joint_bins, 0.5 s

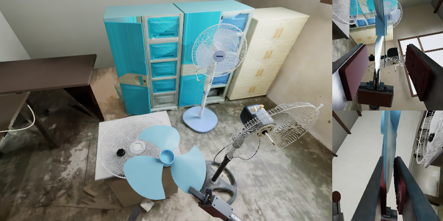R joints -107 81 71 -65 143 71 -67, 313 -108 138, 50 82 28, 24 18 -95, 6. L joints -34 -96 123 -101 26 -37 -70, 219 117 191, 86 -51 6, -14 -12 98, 37. Torso joints 71. Base. Camera 62 3 885, 71 0 -70, -1 -100 0

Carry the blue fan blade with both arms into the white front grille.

128 128 128 128 128 128 128 0 118 125 132 123 127 149 119 103 128 128 128 128
